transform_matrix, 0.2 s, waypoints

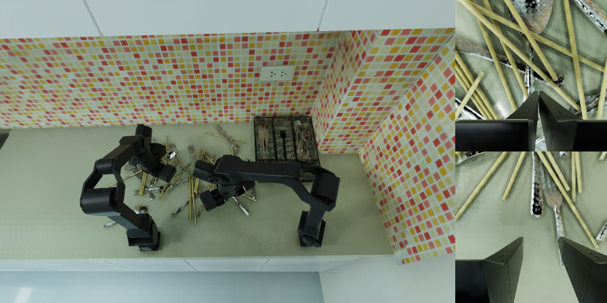R 132 -1 73, 7 1 -100, 44 -90 2, 35. L 260 281 33, 8 -6 -100, -46 -89 1, 1. Camera -192 -15 896, 54 1 -84, -2 -100 -3
right matrix: 0.893 0.444 0.071 0.132 0.445 -0.896 0.011 -0.001 0.068 0.022 -0.997 0.073; gripper: 0.035
left matrix: 0.883 -0.461 0.082 0.260 -0.458 -0.887 -0.056 0.281 0.099 0.012 -0.995 0.033; gripper: 0.001

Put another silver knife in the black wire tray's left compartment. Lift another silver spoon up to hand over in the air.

right matrix: 0.894 0.443 0.071 0.132 0.443 -0.896 0.010 -0.001 0.069 0.022 -0.997 0.073; gripper: 0.036
left matrix: 0.884 -0.461 0.082 0.260 -0.458 -0.887 -0.056 0.281 0.098 0.012 -0.995 0.022; gripper: 0.003
